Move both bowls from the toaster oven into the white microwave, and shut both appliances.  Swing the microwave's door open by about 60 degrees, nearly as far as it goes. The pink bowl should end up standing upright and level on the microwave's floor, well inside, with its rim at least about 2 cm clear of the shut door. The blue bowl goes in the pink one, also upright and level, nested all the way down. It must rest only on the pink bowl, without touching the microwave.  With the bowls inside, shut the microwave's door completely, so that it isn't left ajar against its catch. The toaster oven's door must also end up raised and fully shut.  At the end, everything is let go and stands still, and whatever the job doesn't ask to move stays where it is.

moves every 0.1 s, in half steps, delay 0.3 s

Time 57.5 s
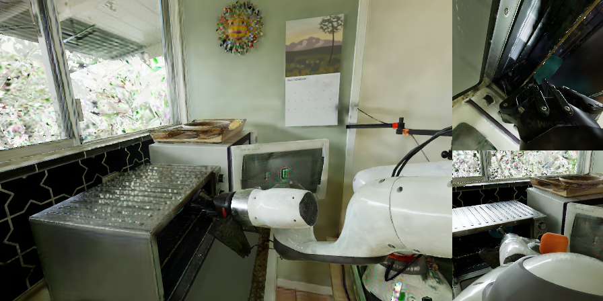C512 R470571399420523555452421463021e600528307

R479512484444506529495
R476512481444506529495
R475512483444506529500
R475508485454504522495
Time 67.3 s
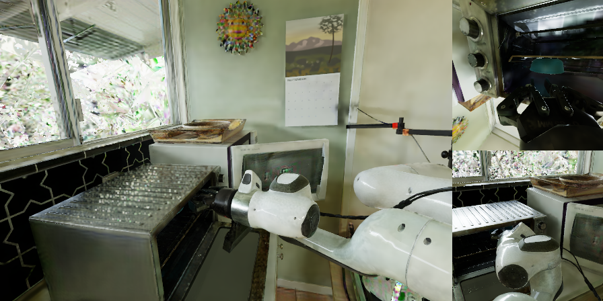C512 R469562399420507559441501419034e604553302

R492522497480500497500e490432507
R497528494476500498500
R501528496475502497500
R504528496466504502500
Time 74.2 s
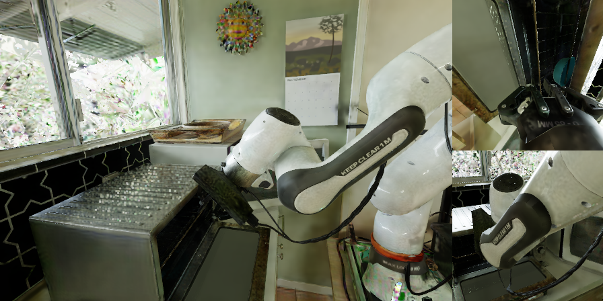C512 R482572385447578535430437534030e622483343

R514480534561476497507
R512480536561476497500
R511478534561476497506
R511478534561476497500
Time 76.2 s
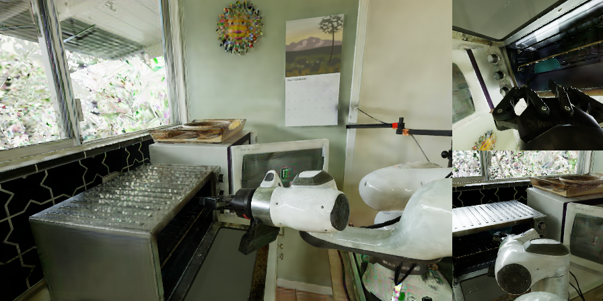C512 R483564394423519561436473428054e623536303

R474492514525490498500
R476492512525490498500e455552496
R476494512524490496500e455548499
R480494514520492497500
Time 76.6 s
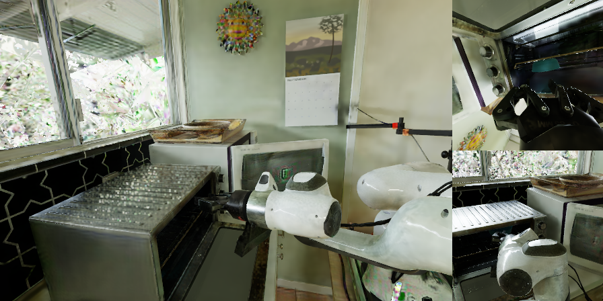C512 R479564395421513560439481423054e617545301

R487492513516494499500
R491490511513496502500
R494490508511496500500
R496492507510496502500
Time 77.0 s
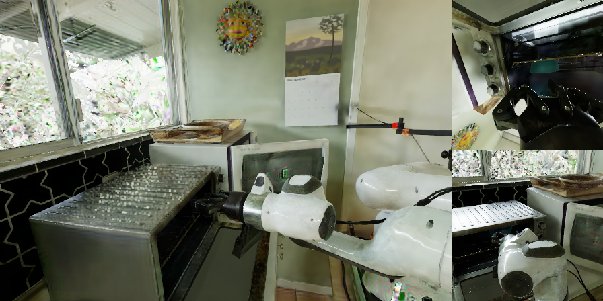C512 R476564395419510558441488420054e613550301

R496492507508496500500
R497494508507498502500e487510501
R500496508
R501498504
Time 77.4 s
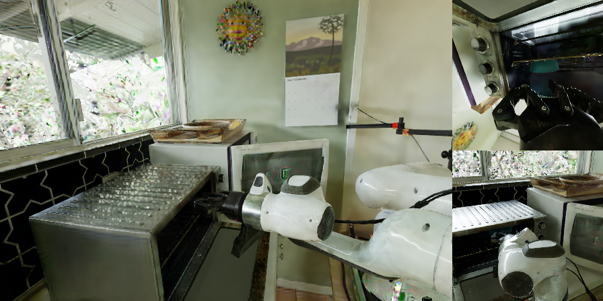C512 R476564395419509558442489419054e612552301

hold
hold
hold
hold
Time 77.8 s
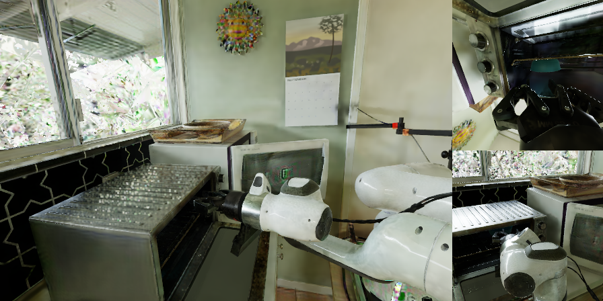C512 R475563397418506557442492419054e610553301

hold
hold
hold
R489502508
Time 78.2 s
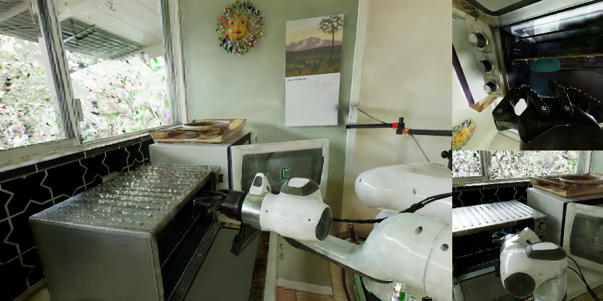C512 R475563397418506557442492419054e610553301

R476504518
R463504525
R451504533e422484511
R449504533e422480514
R450508529
R454512525
R457512519
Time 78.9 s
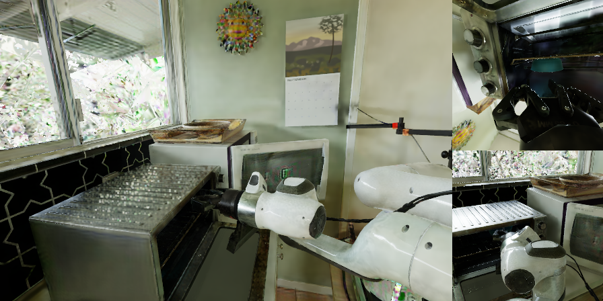C512 R472562399418505557442492419054e605553302

R460512516
R463512516
R472512511e462468512
R479510507e473466509
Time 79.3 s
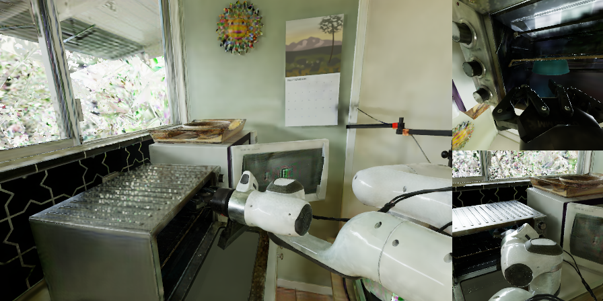C512 R467563403419505558442492419054e597553303

R484516501496498496500
R487520498494498494500
R492520500493498493500
R492518500490500493500
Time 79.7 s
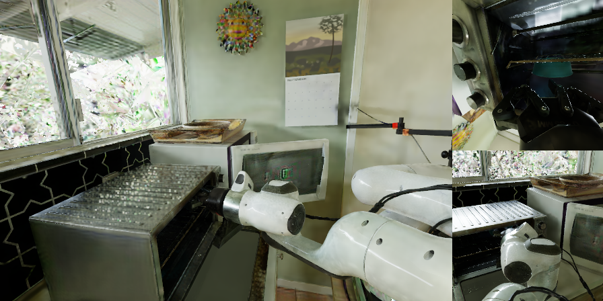C512 R464563405418504558442493419054e593553304

R494518500490500490500
R497518500489500489500
R500520500486500486500
R503520500486500483500
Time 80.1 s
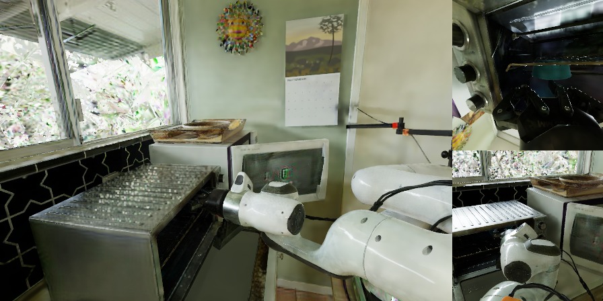C512 R464564405418506557442493419054e593550305

R506518500485500481500
R508518500485500481500
R510520502485500479500
R511522500485502479500
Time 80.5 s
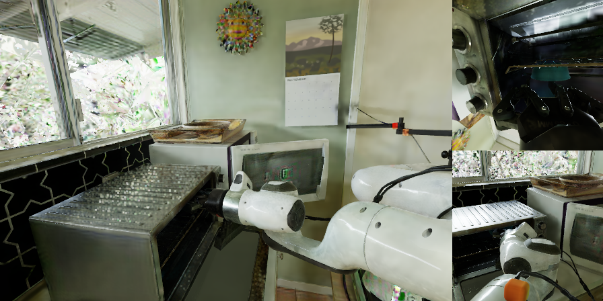C512 R464566404418511557442492419054e593544305

R511524500483502477500
R513526499483502477500
R514526497483502477500
R514526497483502477500
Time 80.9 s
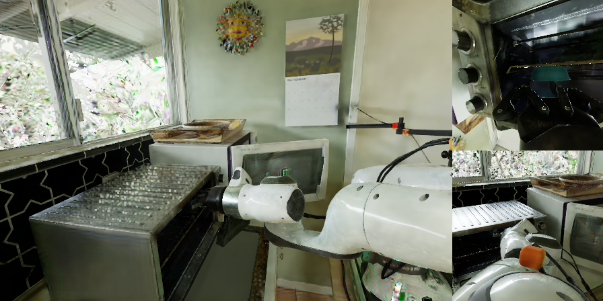C512 R464567404419519556442492419054e592534307

R513526496485502479500
R511524497486502483500
R510520499489500486500
R510516499492500489500
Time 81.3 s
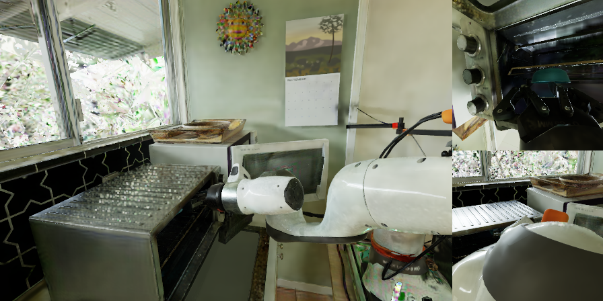C512 R465568404421527555441492419054e593524310

R508514500494500491500
R508512500497502491500
R507510502497502491500
R506508500497502494500
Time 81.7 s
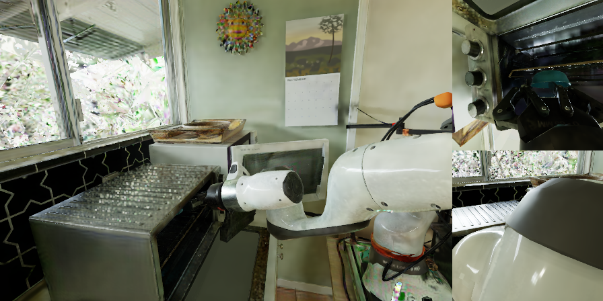C512 R466570404422532553441491419054e594518313

R504504499
hold
hold
hold
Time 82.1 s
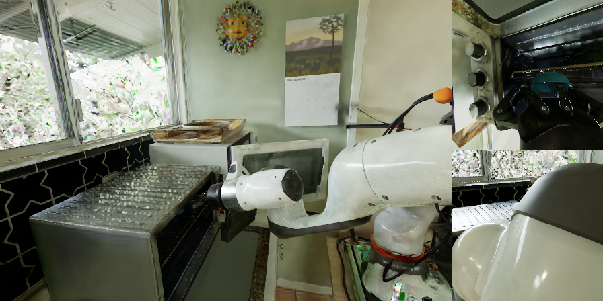C512 R466571404423535554441492420054e595516314

hold
hold
hold
R500502500499500496500
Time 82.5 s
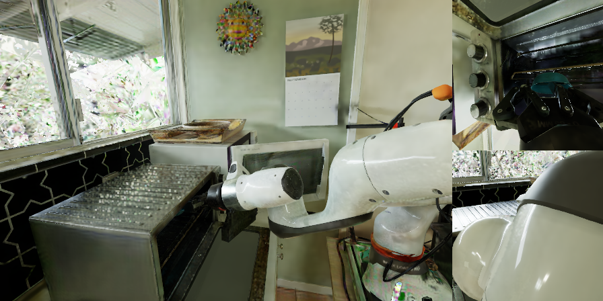C512 R467571404424536553440492420054e595514315

R500504500494500491500
R501506499490500487500
R501508496486500483500
R499510493485498481500
R496512490482496478500
R496512490482496481500
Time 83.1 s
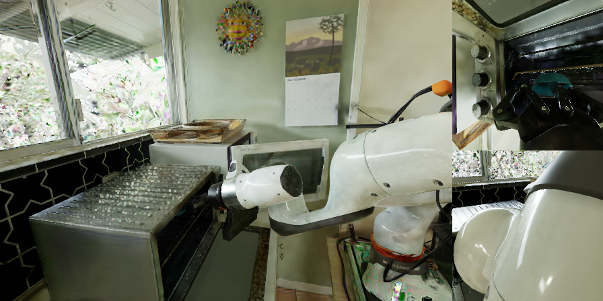C512 R468572404426539554439493421054e596511317

R496510490485496484500
R497508489487496487500
R500508486490496490500
R502506484492496491500
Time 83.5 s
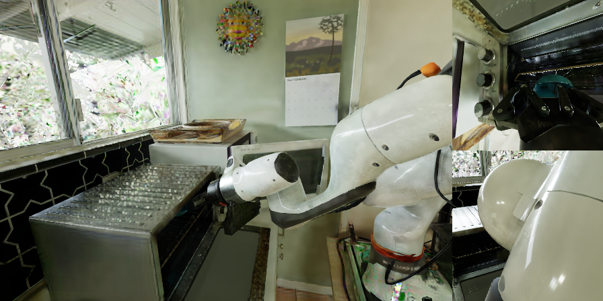C512 R469573404430549552438494422054e598500324

R503506486494498491500
R504506487496498493500
R503504489497498494500
R502504490
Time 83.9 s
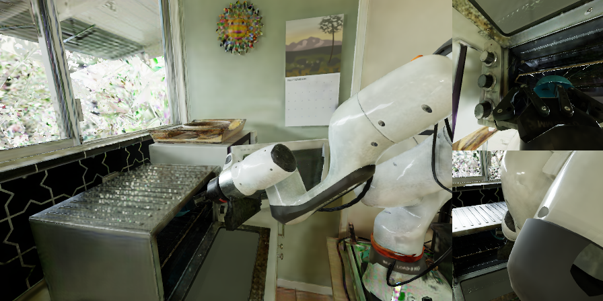C512 R470574404432554549438493422054e600494330

R499504493
R499504496
R499504496
R499504496
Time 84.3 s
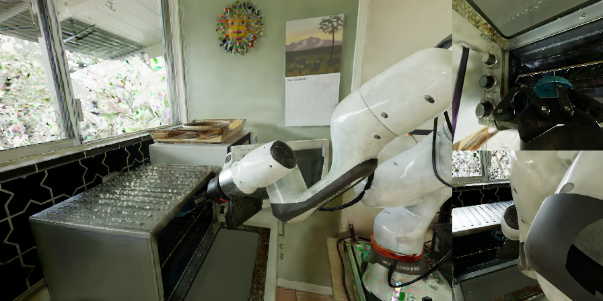C512 R471574403433556548438493422054e601492332

R499504496
R499504496
R499504496
R499504496
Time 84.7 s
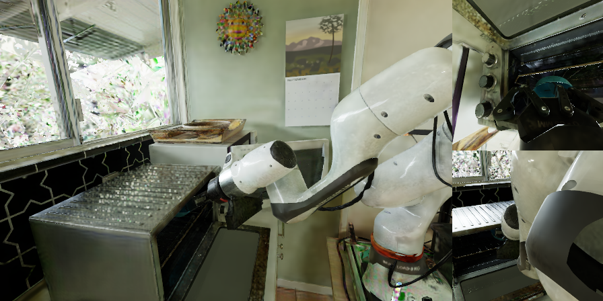C512 R471574403433556548438493422054e601492332

R499504496
R499504496
R500502497
R500502497
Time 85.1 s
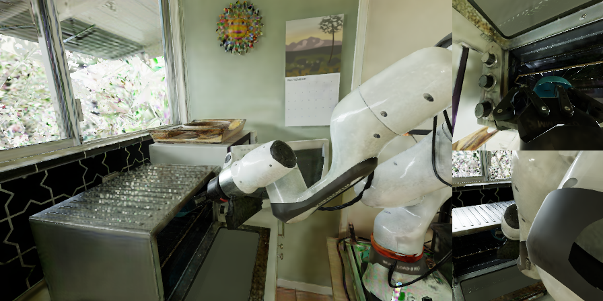C512 R471574403433557547439493421054e602491333

R509502494
R518502493
R528502492
R537502495
R542500498
R545500501
R538500505497504503500
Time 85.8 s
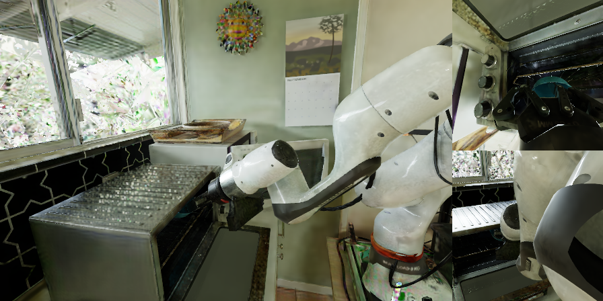C512 R472574401433557547439493421054e603491333

R531500506491508506500
R524500507480514511491
R518500507470520518491
R514500509461526521487
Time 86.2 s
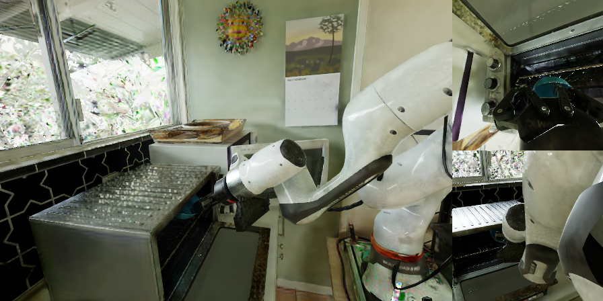C512 R475574399433558546440492421054e607490333

R511498509457528525494
R510496507456530526491
R507494507454530528500
R506492506454530528495
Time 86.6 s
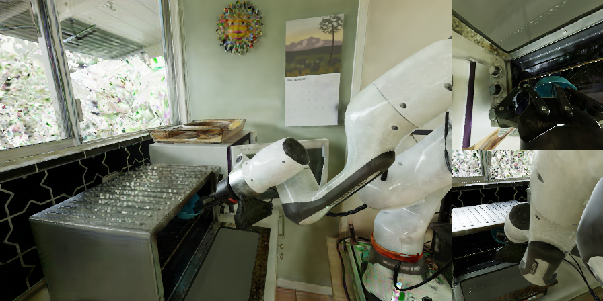C512 R477575399433560544435480427041e609488335

R504492507453530529500
R503490506453530529495
R501488504453530529500
R500486506453530529495
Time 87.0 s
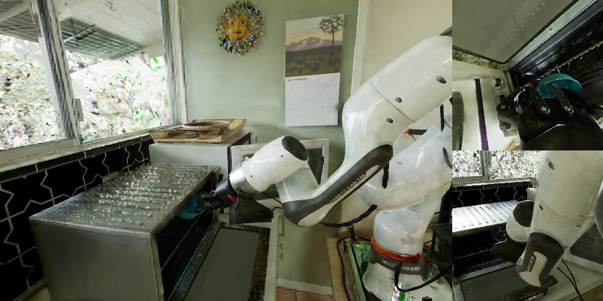C512 R478576398433562540429460442034e609485340

R500486506453532529500
R497480503453532529500
R494476503453532529500
R492474500451532528495
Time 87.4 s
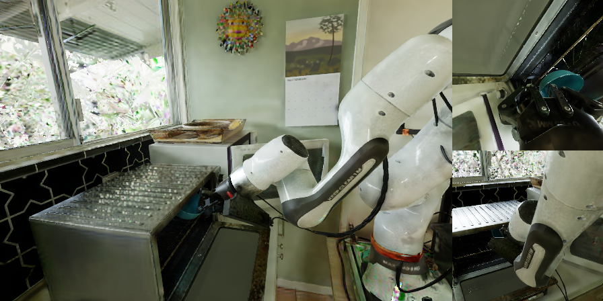C512 R478577397432564535427443462028e608482345

R492472500451532528495
R490472501453532526494
R489472500453532526500
R489472503461528523500
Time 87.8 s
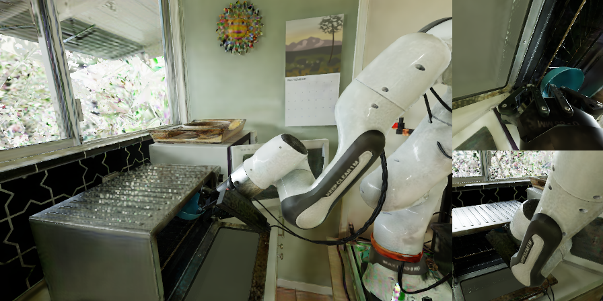C512 R478578395431566529428432486024e608479351

R489472505467524521500
R491470511477518517500
R491470514486514514500
R490468515491512514493
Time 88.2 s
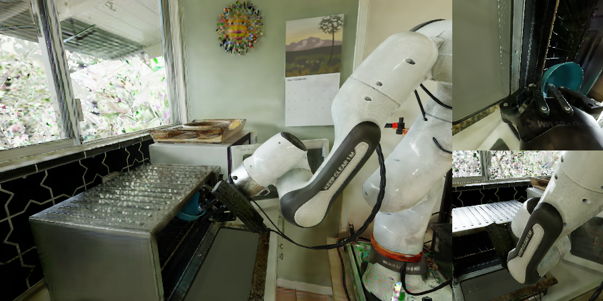C512 R477579392430568524432427509020e608477357

R488468517494512514493
R490468518494510514489
R491470517496510513495
R490470518496510513491
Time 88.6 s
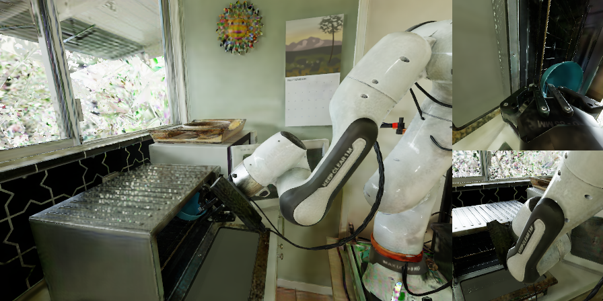C512 R477578392430568522434426515016e608476359

R491472520497510511500
R491472520497510511493
R493474521496510510495
R493474521496510510495
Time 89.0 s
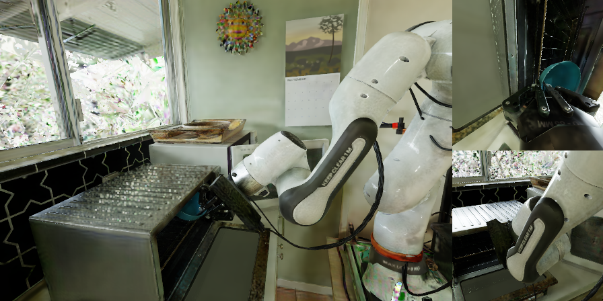C512 R476577392429567522435426515006e608476359

R493474521496510510495
R493474521496510510495
R493474521496510510495
R494474520497510508495
R493474515500506508495
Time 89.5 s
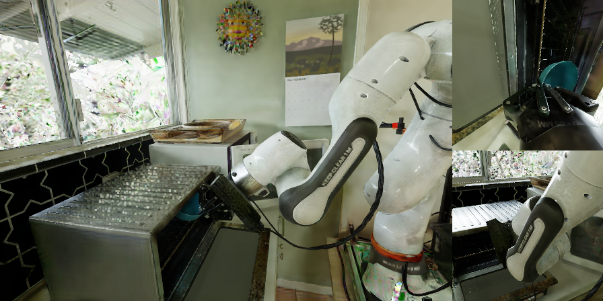C512 R476577392428566522435425516005e608476360

R493476513501504507495
R493478510503502506495
R497486506
R496486504
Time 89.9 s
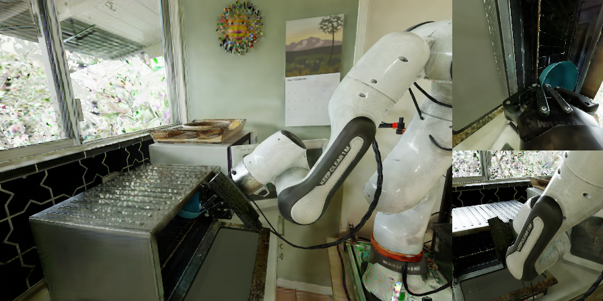C512 R476576393428566522438425520005e608476360

R496486504
R496486504
R496486504
R496486504
R497488503
R497488503
R497488503
R497488503
R497488503
R496488501
